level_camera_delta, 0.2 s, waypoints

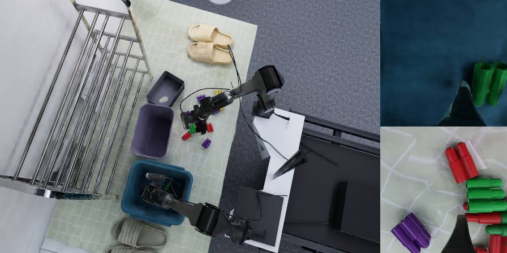R 30 1231 336, -19 98 -6, -26 1 96, 58. L -152 1284 5, 0 100 -4, 99 0 -16, 43. Camera 1309, 0 97 26, 100 0 0

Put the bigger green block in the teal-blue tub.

R492540500499503500501 L502485502500500501499
